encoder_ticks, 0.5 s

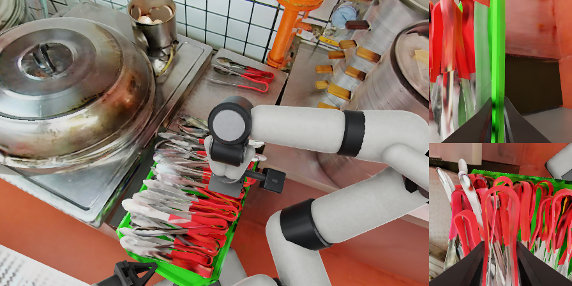R joints 1 139 74 -138 15 -84 -58, 310 -152 195, 20 -31 -93, -71 61 -36, 31. L joints 55 42 42 -147 10 -70 -79, 224 101 -9, 8 -89 -44, -31 40 -87, 10. Torso joints 518. Base. Camera 125 27 764, 42 -27 -87, -44 -90 7
2055,3624,2887,481,2221,1096,1387,31,2671,2526,2521,373,2163,1251,1153,10,518,0,0,2048

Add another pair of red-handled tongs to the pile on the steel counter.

2085,3624,2878,516,2181,1092,1388,0,2671,2526,2521,373,2163,1251,1153,0,518,0,0,2048
